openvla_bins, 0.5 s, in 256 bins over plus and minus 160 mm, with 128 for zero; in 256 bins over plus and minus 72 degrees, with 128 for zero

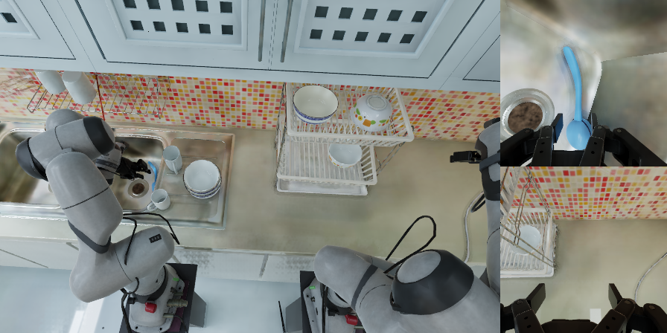R 658 -20 869, 1 5 100, 100 7 -1, 88. L -507 36 1377, 46 30 84, 82 -50 -27, 45. Camera 1109, 2 -52 -85

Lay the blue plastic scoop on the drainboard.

128 128 128 128 128 128 254 132 130 135 128 128 128 130
